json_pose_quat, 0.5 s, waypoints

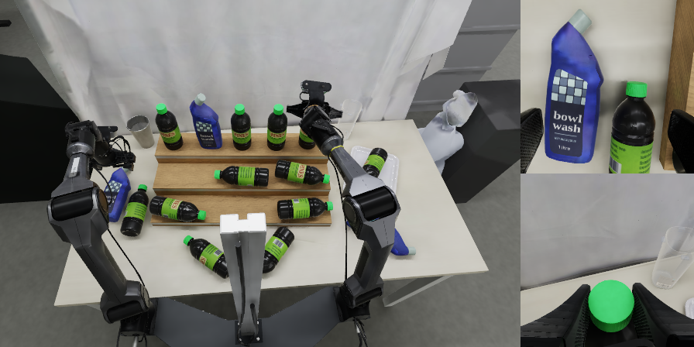R 530 -240 312, 81 -21 -55, -24 -97 1, 30. L 431 415 181, 20 7 -98, -4 -100 -8, 93. Camera -159 -22 976, 56 -4 -83, -6 -100 0
{"right": {"position": [0.530, -0.240, 0.312], "rotation": [0.064, 0.874, -0.104, 0.470], "gripper": 0.030}, "left": {"position": [0.431, 0.415, 0.181], "rotation": [0.035, -0.994, 0.023, -0.101], "gripper": 0.093}}

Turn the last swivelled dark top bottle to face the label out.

{"right": {"position": [0.527, -0.234, 0.342], "rotation": [-0.020, 0.862, 0.040, 0.505], "gripper": 0.002}, "left": {"position": [0.406, 0.460, 0.121], "rotation": [0.011, -0.998, 0.060, -0.029], "gripper": 0.094}}
